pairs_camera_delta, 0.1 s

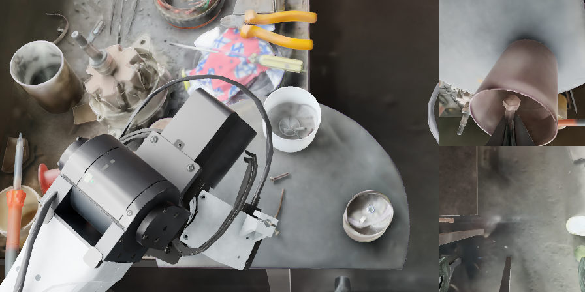R 344 -11 623, 11 -7 99, 99 1 -11, 98. L -50 58 671, 1 5 100, -39 92 -4, 5. Camera 905, -11 -41 -91

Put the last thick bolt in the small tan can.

R: position x=+0 y=+0 z=+0 rotation rx=+0.1 ry=+0.0 rz=+0.1 grip=+1 | L: position x=+3 y=+1 z=+15 rotation rx=-1.9 ry=-1.7 rz=+2.3 grip=+15
